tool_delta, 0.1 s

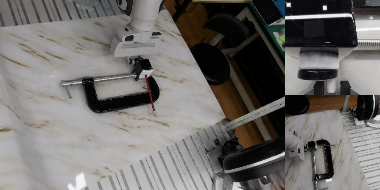R 274 752 555, 14 92 -36, -94 0 -35, 21. Camera 773, 35 82 45, 92 -39 0

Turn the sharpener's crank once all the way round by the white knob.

R500498504500501500496
